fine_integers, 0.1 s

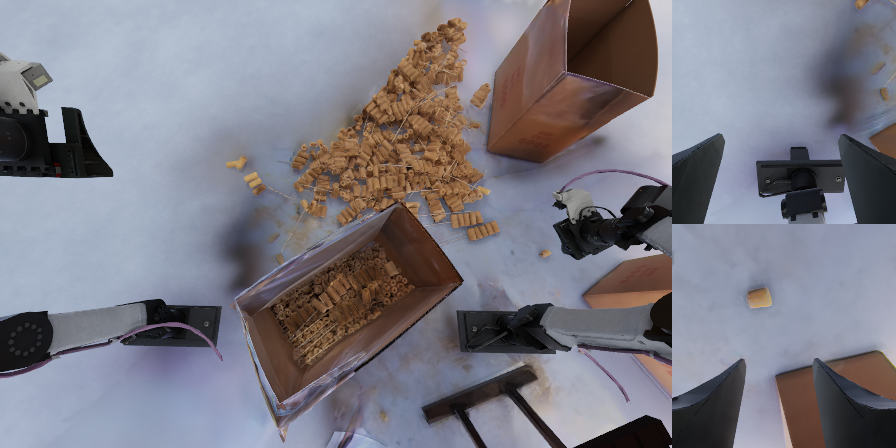R 216 -623 120, 23 -12 -96, 47 -85 22, 51. L 272 457 413, 46 -2 -89, -3 -100 1, 87. Camera 53 6 830, 28 1 -96, 2 -100 -1
21621,-62340,11985,28484,7627,2913,5087,27162,45712,41251,30424,-392,7355,8680

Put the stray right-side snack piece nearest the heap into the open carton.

21019,-62158,10346,28692,7527,2972,5186,27165,45700,41246,30410,-400,7344,8700
